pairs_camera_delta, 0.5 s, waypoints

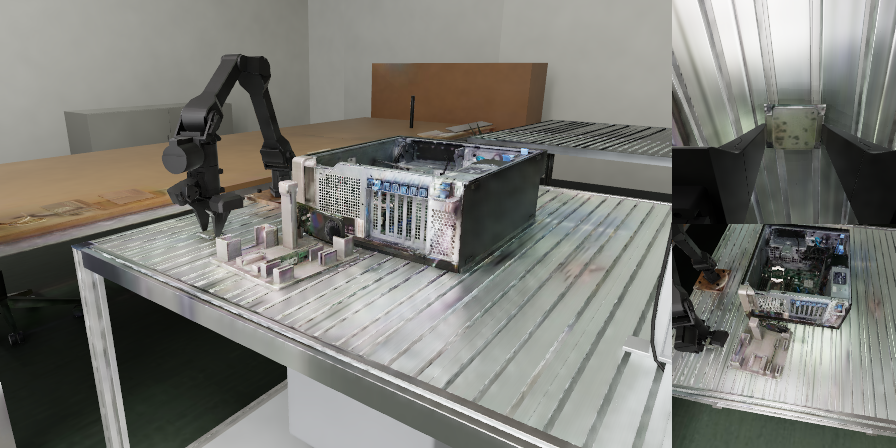R -278 11 1117, 1 95 30, -72 -20 67, 47. Camera 373, 0 -95 -30

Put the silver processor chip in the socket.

position x=+20 y=-99 z=-30 rotation rx=+0.0 ry=+0.2 rz=+0.0 grip=-2
